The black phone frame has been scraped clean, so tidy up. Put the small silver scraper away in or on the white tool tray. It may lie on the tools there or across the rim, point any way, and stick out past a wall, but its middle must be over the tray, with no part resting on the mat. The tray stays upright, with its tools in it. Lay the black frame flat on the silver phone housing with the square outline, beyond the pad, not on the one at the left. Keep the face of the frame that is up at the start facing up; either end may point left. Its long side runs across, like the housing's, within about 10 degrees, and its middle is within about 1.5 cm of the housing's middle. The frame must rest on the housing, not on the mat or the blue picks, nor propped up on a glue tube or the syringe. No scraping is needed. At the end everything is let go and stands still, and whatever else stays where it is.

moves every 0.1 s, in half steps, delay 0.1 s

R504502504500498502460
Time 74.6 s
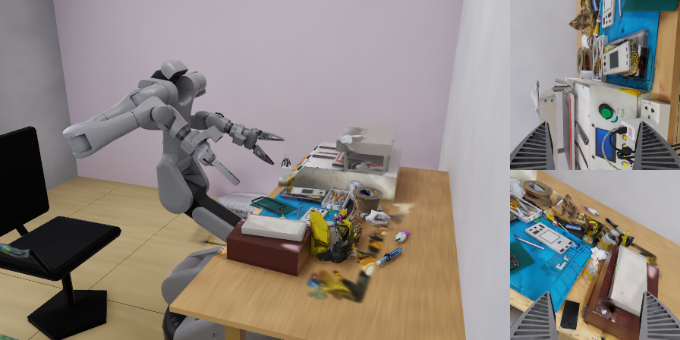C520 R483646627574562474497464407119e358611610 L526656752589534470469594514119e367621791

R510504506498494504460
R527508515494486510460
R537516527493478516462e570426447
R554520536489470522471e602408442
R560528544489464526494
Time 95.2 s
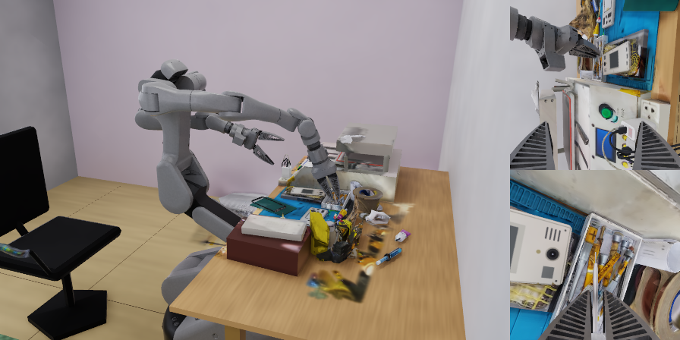C520 R584689692543590500590457495016e475594657 L526656752589534470469594514119e367621791

hold
hold
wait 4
R500492500
R498486500
R490462498
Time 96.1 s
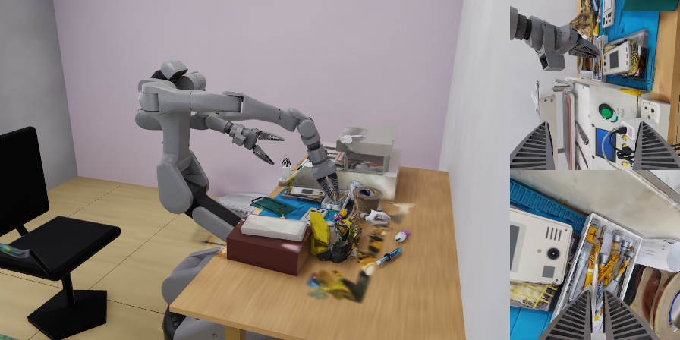C520 R584688691543590500590457496016e475592655 L526656752589534470469594514119e367621791

R484442501
R468432497498494502540
R450434496496486506540
R422456493494474512540
R401482488493464518540
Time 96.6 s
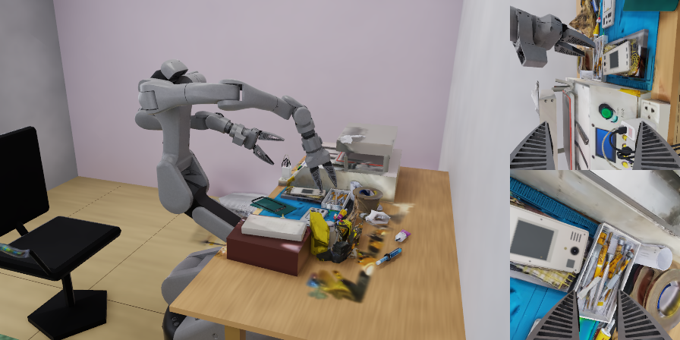C520 R571676692537593503592462507064e474580645 L526656752589534470469594514119e367621791

R393492488493460520528
R394492492493458520511
R392494492493458520500e478474455
R390496494491458520500e478480461
R388498497493458522500
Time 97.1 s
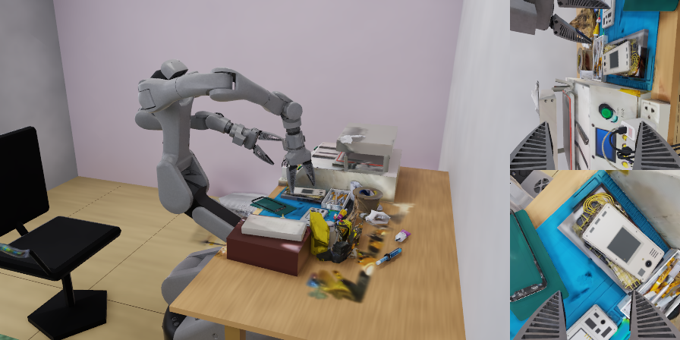C520 R542676689517598505588482544091e469570632 L526656752589534470469594514119e367621791

R390500494493458522500
R398512494495466518500
R406522496495472514500
R426532495496484508500
R444538498
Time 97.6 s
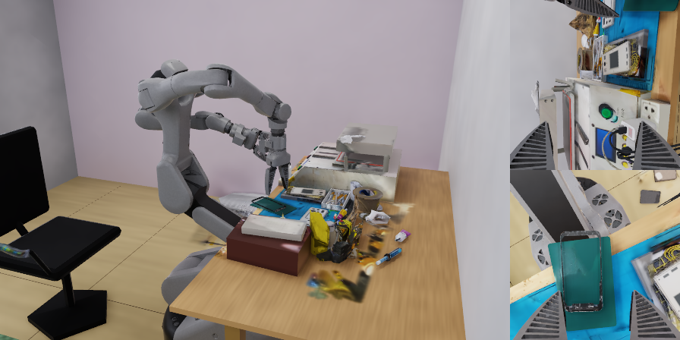C520 R517681688501600503574497567091e465566627 L526656752589534470469594514119e367621791

R468528497
R484516497
R494508498
R498504500e500492502
Re500492504
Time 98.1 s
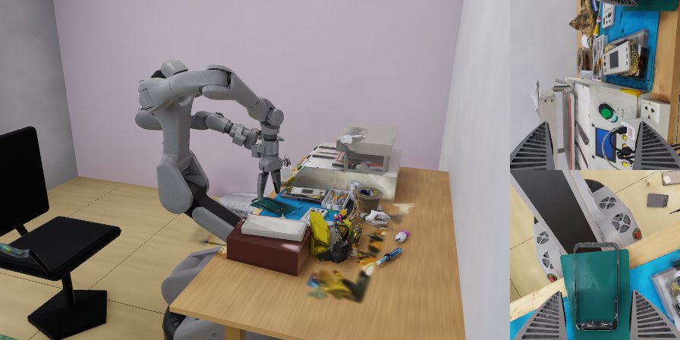C520 R512686688501600503574497567091e464567625 L526656752589534470469594514119e367621791

hold
hold
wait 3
R500504500500500500493
R500508500500500500493
R500520500
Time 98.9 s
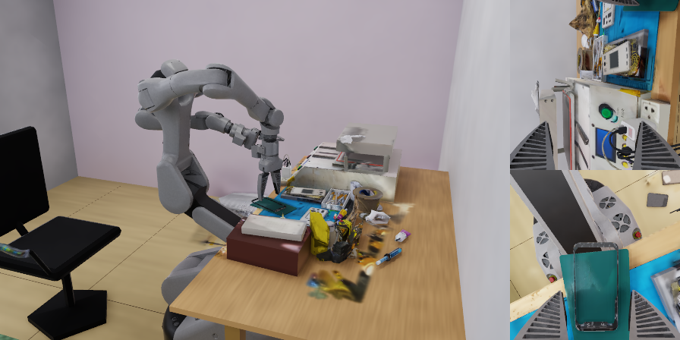C520 R513686688501600503574497567084e465567626 L526656752589534470469594514119e367621791

R498532500
R498536500
R498536498
R500528498
R500518498
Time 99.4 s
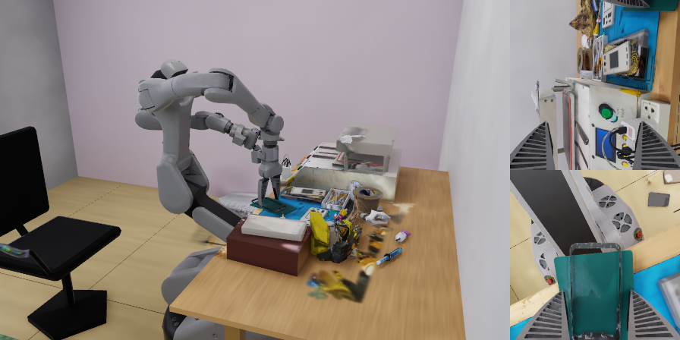C520 R512692688501600503574497567084e466570627 L526656752589534470469594514119e367621791

R500510498
R500508496
R500506496
R500506496
R502504498
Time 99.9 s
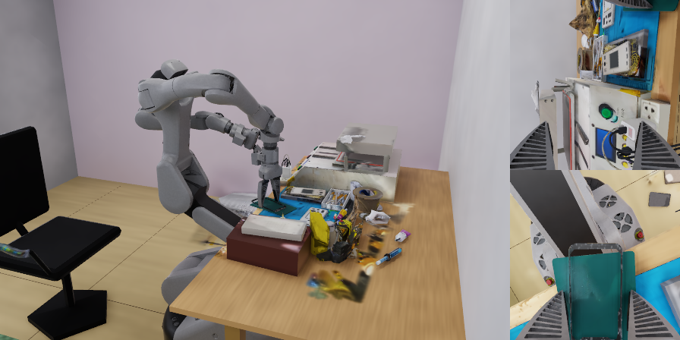C520 R513694688501600503574497567084e466571627 L526656752589534470469594514119e367621791

R500504498
hold
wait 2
R500500498500500500495
R500500498500500500495
R500500498500500500492
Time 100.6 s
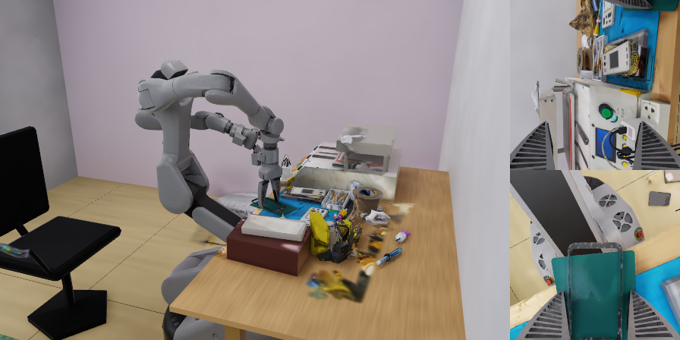C520 R513694688501600503574497567081e466571627 L526656752589534470469594514119e367621791

R498500498500500500492
R498500498500500500492
R498498498500500500492
R498496498500500500492
R498498500500500500492
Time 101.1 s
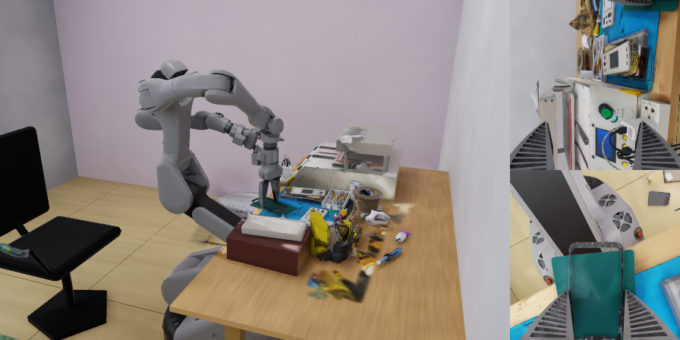C520 R513694688502600503574497567068e466571627 L526656752589534470469594514119e367621791

R498498500500500500492
R498498500500500500495
R498498500500500500495
R498492500500500500506
R500488500
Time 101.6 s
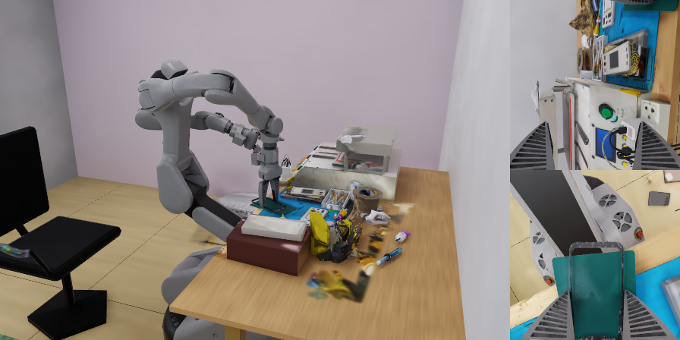C520 R512693688502600503574497567068e466570627 L526656752589534470469594514119e367621791

R502468498
R504448500
R520446493502514498500
R529454483502526498500
R547472468500538498500
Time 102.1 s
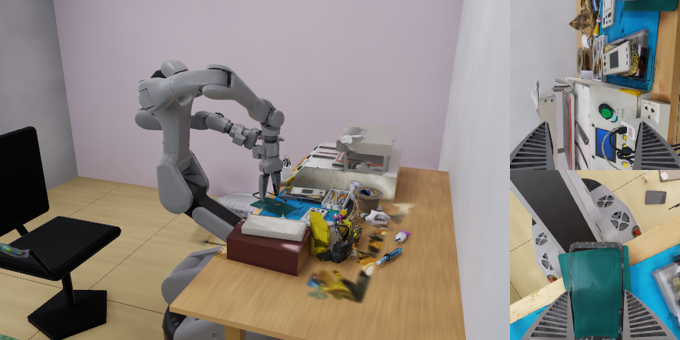C520 R515684686502600503580497560068e464567626 L526656752589534470469594514119e367621791

R560484462500546496500
R560494460500550496500
R558498462502550498500
R560498462502550498500
R558498462502552498500
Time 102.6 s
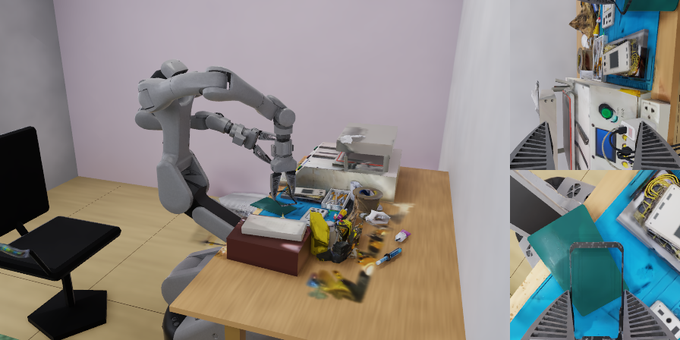C520 R530682675505600501598495521068e465569626 L526656752589534470469594514119e367621791

R556500462502552498500
R556500462500550498500
R557500464500550498500
R557500466502550498500
R553506464502546498500
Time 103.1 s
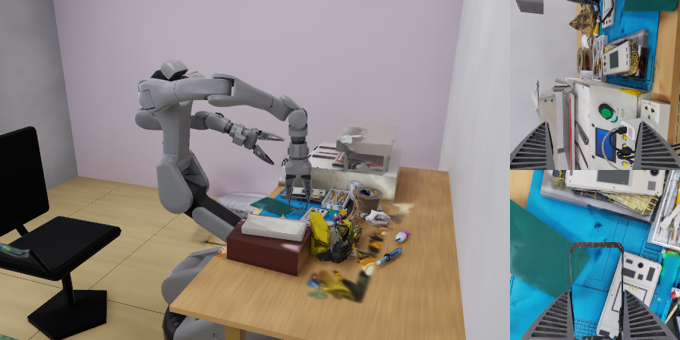C520 R546681663508600499597492475068e469576632 L526656752589534470469594514119e367621791

R551510466500542498500
R541518476500526500500
R535526485502514500500
R524524491
R510518496
